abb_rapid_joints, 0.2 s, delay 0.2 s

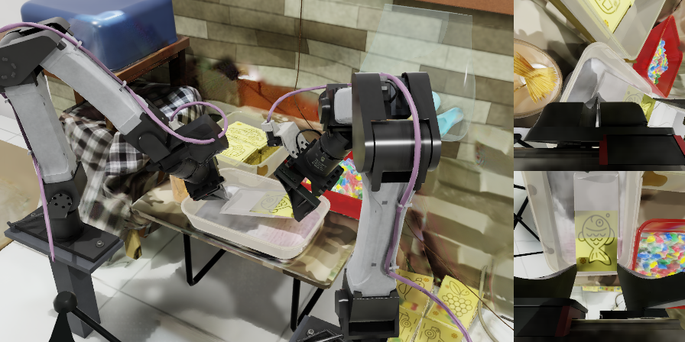R joints 32 90 60 -42 -26 -54, 244 -99 74, 1 52 -86, 100 0 1, 82. L joints -59 81 33 -8 -37 -87, 227 80 41, 74 -6 -66, 41 -75 52, 0. Camera -569 -419 721, 74 39 -55, 48 -88 1
T_ROB_R: MoveAbsJ [32.2,90.2,60.2,-41.8,-25.7,-53.7], vmax, fine, tool0;
T_ROB_R: g_MoveTo 81.8;
T_ROB_L: MoveAbsJ [-58.7,81.2,33.2,-8.4,-37.1,-86.7], vmax, fine, tool0;
T_ROB_L: g_MoveTo 0.0;

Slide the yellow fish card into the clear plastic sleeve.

T_ROB_R: MoveAbsJ [31.9,91.3,54.3,-31.0,-30.1,-51.0], vmax, fine, tool0;
T_ROB_R: g_MoveTo 40.5;
T_ROB_L: MoveAbsJ [-58.8,81.5,33.6,-8.6,-36.0,-86.9], vmax, fine, tool0;
